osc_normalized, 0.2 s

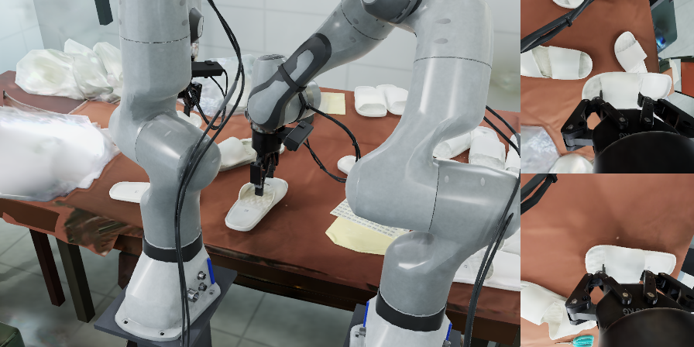R 366 180 41, -9 1 -100, -100 1 9, 67. L 414 458 166, -19 9 -98, -87 45 21, 71. Camera -693 -231 792, 79 31 -53, 37 -93 -1

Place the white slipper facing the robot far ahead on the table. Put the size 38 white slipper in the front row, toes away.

[-0.003, 0.000, -0.028, 0.003, 0.001, 0.022, 0.35, 0.000, 0.000, 0.000, 0.000, 0.000, 0.000, 0.28]
